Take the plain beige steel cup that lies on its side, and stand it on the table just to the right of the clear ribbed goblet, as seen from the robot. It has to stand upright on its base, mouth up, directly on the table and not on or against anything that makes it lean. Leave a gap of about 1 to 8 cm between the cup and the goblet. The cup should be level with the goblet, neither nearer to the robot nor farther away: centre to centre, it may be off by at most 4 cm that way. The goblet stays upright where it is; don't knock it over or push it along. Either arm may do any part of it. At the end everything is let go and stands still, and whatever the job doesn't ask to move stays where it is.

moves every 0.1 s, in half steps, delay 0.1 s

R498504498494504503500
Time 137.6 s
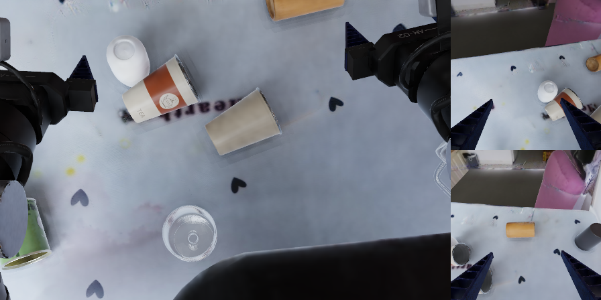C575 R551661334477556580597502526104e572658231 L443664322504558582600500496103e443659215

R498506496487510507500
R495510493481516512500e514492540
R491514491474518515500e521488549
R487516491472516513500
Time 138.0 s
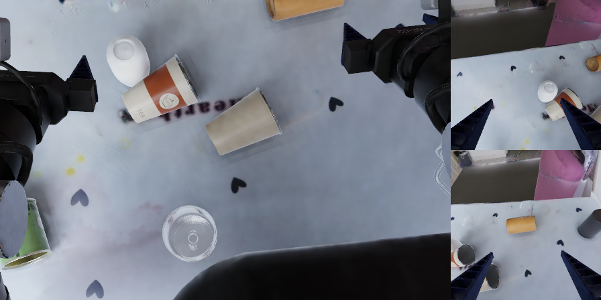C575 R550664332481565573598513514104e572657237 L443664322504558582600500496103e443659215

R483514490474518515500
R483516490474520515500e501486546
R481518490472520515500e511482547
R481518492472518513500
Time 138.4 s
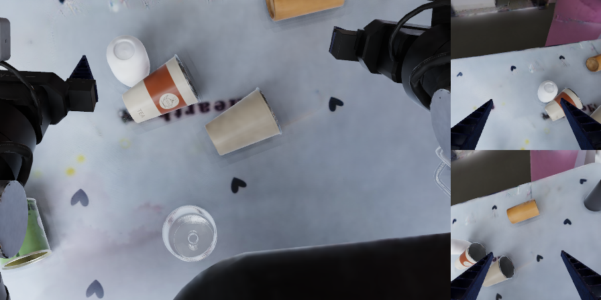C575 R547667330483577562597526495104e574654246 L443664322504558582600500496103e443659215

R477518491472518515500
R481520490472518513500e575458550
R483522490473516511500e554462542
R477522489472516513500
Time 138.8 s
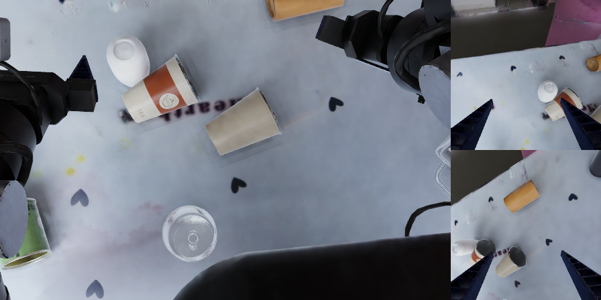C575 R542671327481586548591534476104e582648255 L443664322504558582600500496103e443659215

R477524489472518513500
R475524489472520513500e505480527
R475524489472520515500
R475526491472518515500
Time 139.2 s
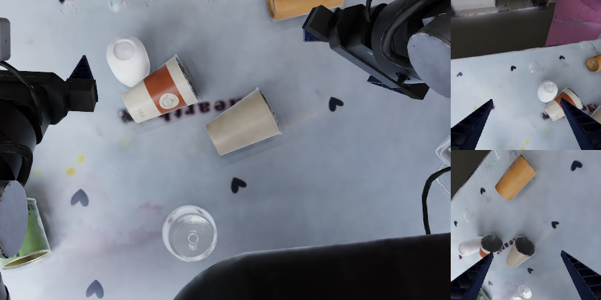C575 R537676325477591533582537457104e583644261 L443664322504558582600500496103e443659215

R471528489472520515500
R469528489472520515500e500488516
R467530486470520515500e506486517
R473532489472520513500
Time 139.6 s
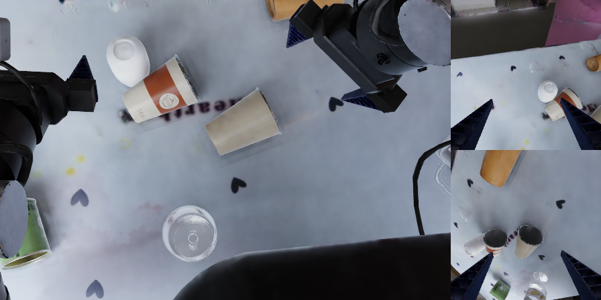C575 R530681322470594518570534438104e581643263 L443664322504558582600500496103e443659215

R469534489472518515500
R465536488472520517500
R465538490472522517500e501490510
R467538490474518515500e511488511
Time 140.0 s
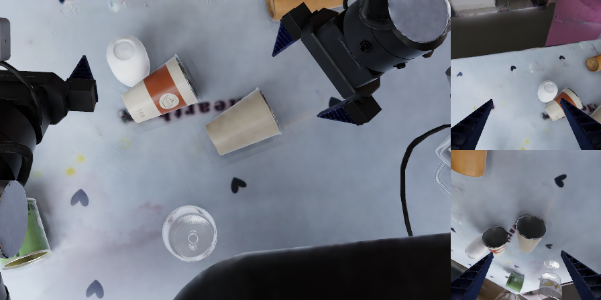C575 R522688320460591504556528422104e578642265 L443664322504558582600500496103e443659215

R483538494479514508500
R483530494483510506500
R484518496489506507500
R488514499493506505500e510492505
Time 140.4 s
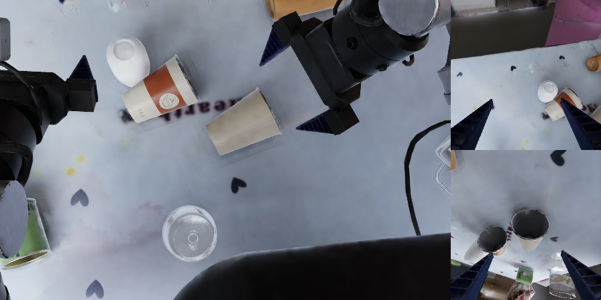C575 R520694319455589497548521415104e579641266 L443664322504558582600500496103e443659215

R490516499496504504500e513492505
R498518498496502500500
R496512498
R494510499496502502500
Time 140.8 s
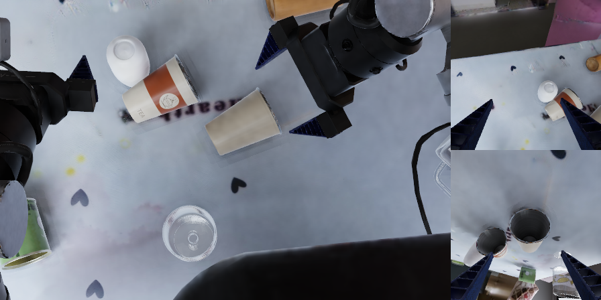C575 R518697319454589495546519413104e579641266 L443664322504558582600500496103e443659215

R492512499
R492512499498502504500
R494508497e508496503
R496504498e510494503
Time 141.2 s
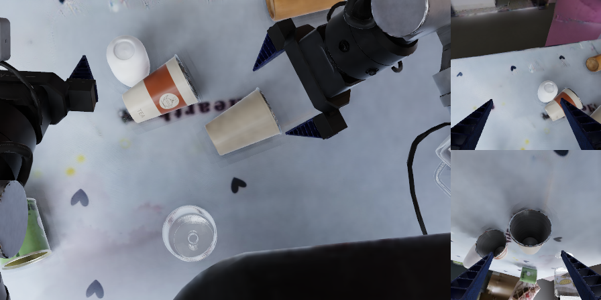C575 R517699318452587494544519412104e579641266 L443664322504558582600500496103e443659215

R502502500
hold
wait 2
R493514493
R485526486498498500500
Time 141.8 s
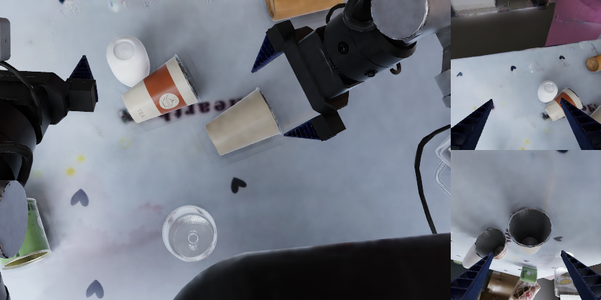C575 R517700319452588495544519412104e579641266 L443664322504558582600500496103e443659215

R478542484
R475546489
R477542491
R488524495
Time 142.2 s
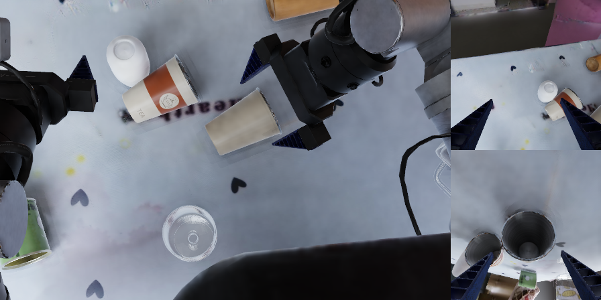C575 R512708316452588493545518413104e576642266 L443664322504558582600500496103e443659215

R490520495
R488522499
R486522497
R490518497
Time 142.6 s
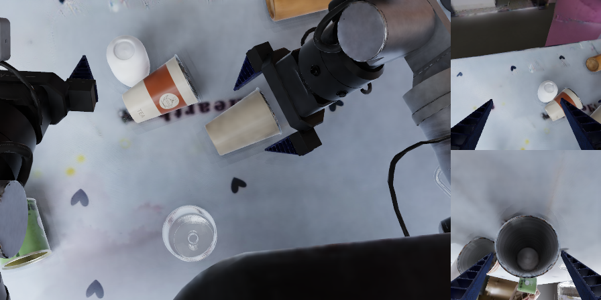C575 R510712316452588493545518413104e574643265 L443664322504558582600500496103e443659215

R492514497
R492512497
R492510499
R492510499e501494506
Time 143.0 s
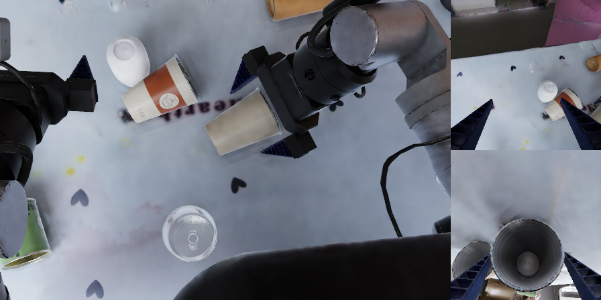C575 R509715315452588493545518412104e573643266 L443664322504558582600500496103e443659215

R492512499e503494508
R498510498
R500504498500498500460
R500500500500498500460
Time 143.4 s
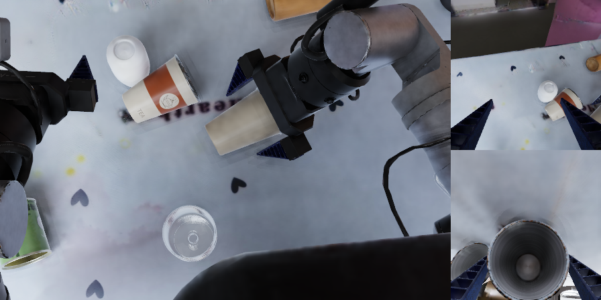C575 R508716315452588493546518413091e573642266 L443664322504558582600500496103e443659215

R500500500500500500460
R500500500500500500460
R500500500500500500460
R500500500500500500460
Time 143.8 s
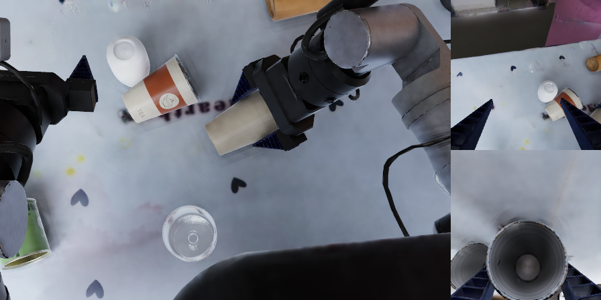C575 R508716315452588493546518413073e573642266 L443664322504558582600500496103e443659215

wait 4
R500480498504496498490
R501460494506494499490
R501452490516484500490
R504454484524476499490
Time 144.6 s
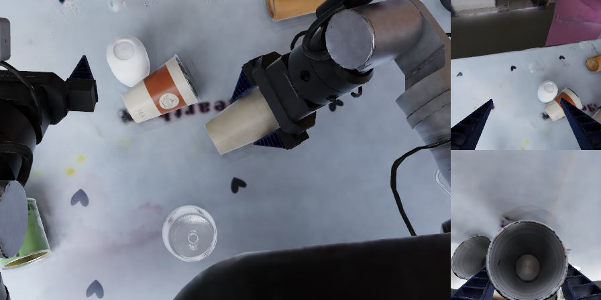C575 R508710314453588495550522416073e577643265 L443664322504558582600500496103e443659215

R504462478528472499490
R502468478528472499490
R505476476526472499490
R505476476528472499490
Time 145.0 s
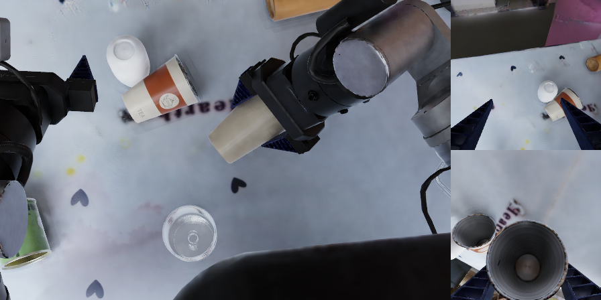C575 R509703310454589503566537434073e584644260 L443664322504558582600500496103e443659215

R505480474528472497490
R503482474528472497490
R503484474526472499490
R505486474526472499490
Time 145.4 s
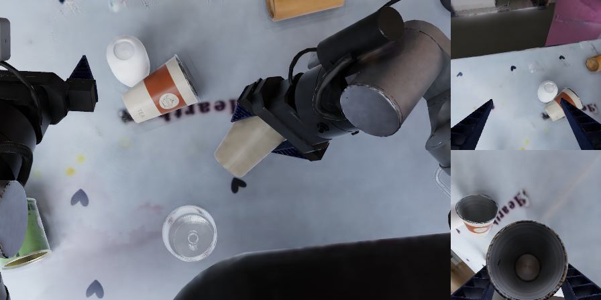C575 R510700305454588512578546457056e590644255 L443664322504558582600500496103e443659215

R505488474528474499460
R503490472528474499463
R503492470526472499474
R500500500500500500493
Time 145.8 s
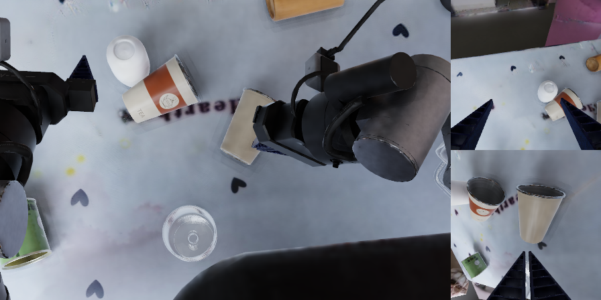C575 R511697300452585521584552483000e596644251 L443664322504558582600500496103e443659215

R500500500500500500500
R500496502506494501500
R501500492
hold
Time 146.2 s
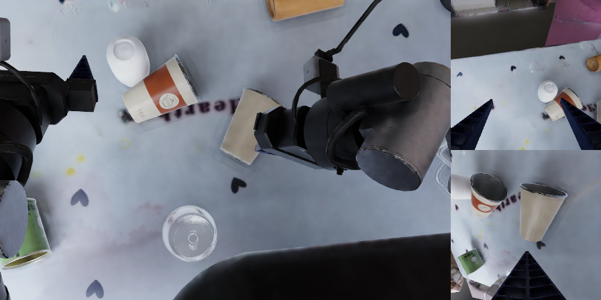C575 R512698300452585521584552483000e597644251 L443664322504558582600500496103e443659215

hold
R506494517494502497540
R514488534488504497540
R518482552481508494540
R519484550475508491540
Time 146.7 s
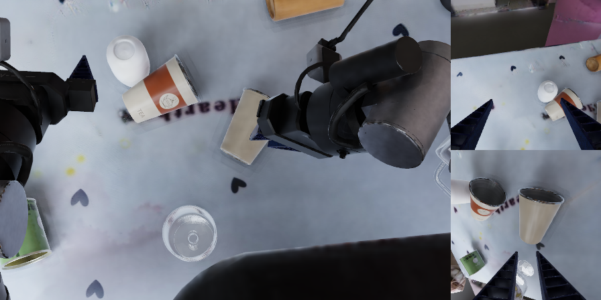C575 R514696305454588514585548477043e595641256 L443664322504558582600500496103e443659215

R510488537485506494540
R511494531485506494540
R511496525477506493530
R507492527482506496516
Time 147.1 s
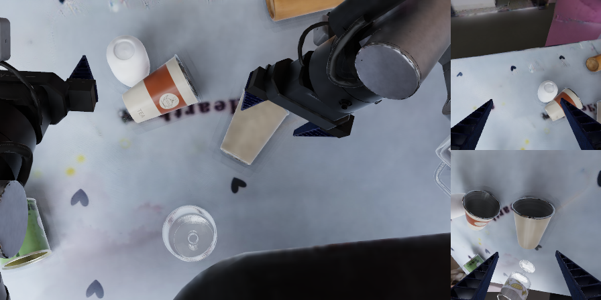C575 R517694312459591502586539467099e589637266 L443664322504558582600500496103e443659215

R506500521484506496505
R504504517483506494500
R504502517483506494500
R503502510488504497500
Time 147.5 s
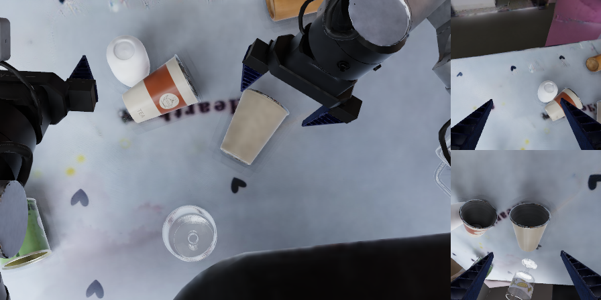C575 R518694316462592494585532459103e583633272 L443664322504558582600500496103e443659215

R501506506490504497500
R498510502490502497500
R498512502492502497500
R498512502492502497500
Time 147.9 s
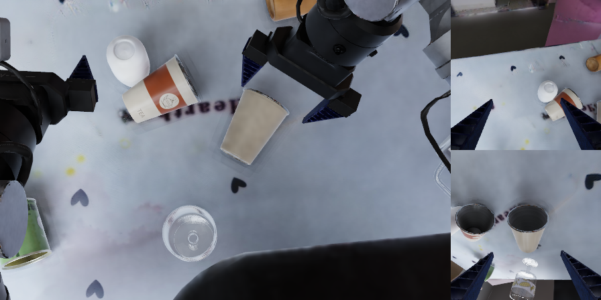C575 R518696317464593489585528455103e580631275 L443664322504558582600500496103e443659215

R498508502494502499500e495486512
Re503488508
R506502501
hold
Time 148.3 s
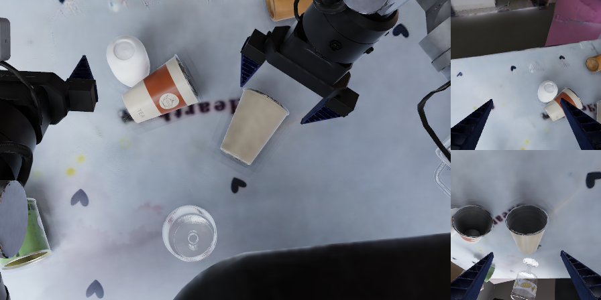C575 R518697317464592487585527454103e579629277 L443664322504558582600500496103e443659215

hold
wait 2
R494516499
R488534499500498500500
R483552492
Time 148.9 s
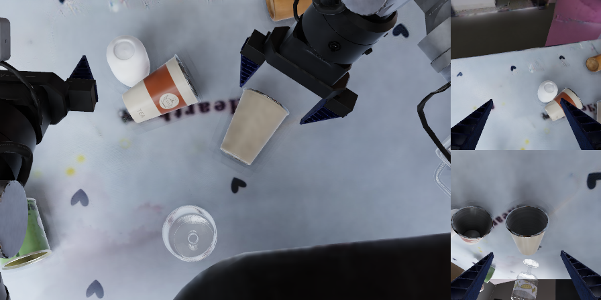C575 R517700317464592487585527455103e578630276 L443664322504558582600500496103e443659215

R483554492
R485548490
R489538493
R490530495
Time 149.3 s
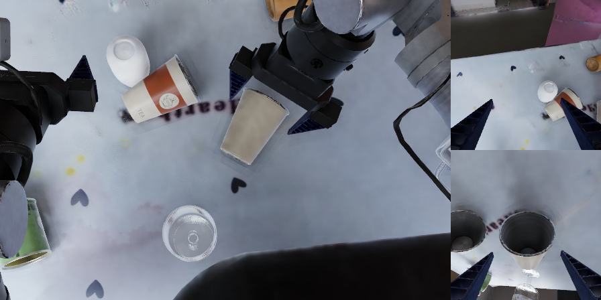C575 R513709316464592487585527455103e573632276 L443664322504558582600500496103e443659215

R490526495
R492520497
R494516497
R496514498
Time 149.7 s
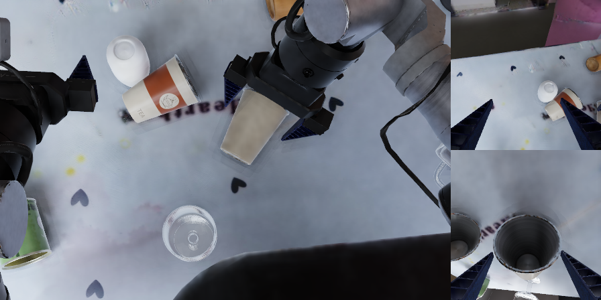C575 R512713315464592486585527454103e571633275 L443664322504558582600500496103e443659215

R494512497
R496512498
R496512500
R496510500
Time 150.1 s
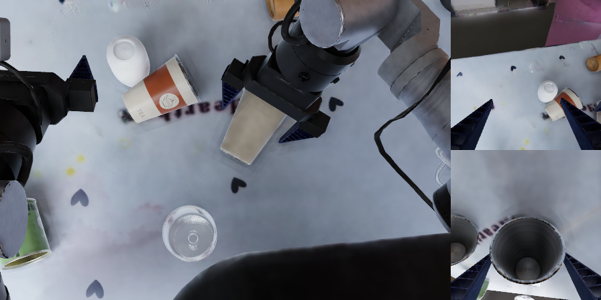C575 R511716314464592486585527454103e570634275 L443664322504558582600500496103e443659215

R496504500500498500460
R498502500500498500460
R500500500500500500460
R500500500500500500460
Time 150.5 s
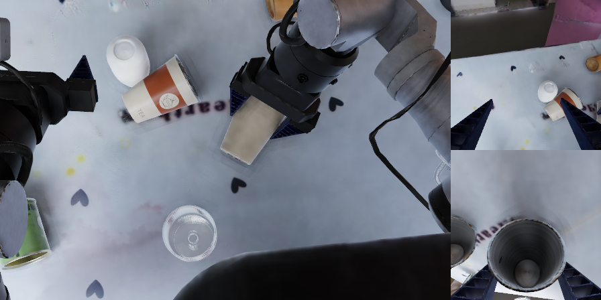C575 R511716314464592486585527455072e569634275 L443664322504558582600500496103e443659215

R498500500500500500460
R500500500500500500460
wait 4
R500478498504496500490
R501456494506494501490
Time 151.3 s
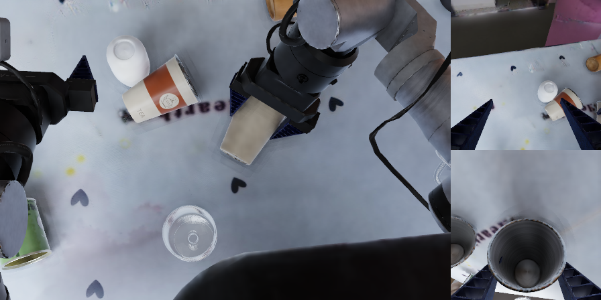C575 R511715314464592486585527455072e571634274 L443664322504558582600500496103e443659215

R501448488518486502490
R502450482528480505490
R503458472531476507490
R501464470531474507490
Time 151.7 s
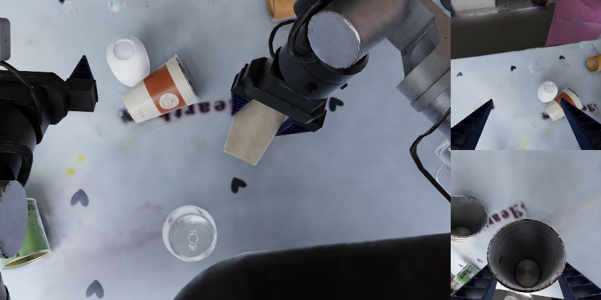C575 R512705311462593498589536471072e582636270 L443664322504558582600500496103e443659215

R501472468530474505490
R501474470530476505490
R501478468531476507490
R502482466531476507490
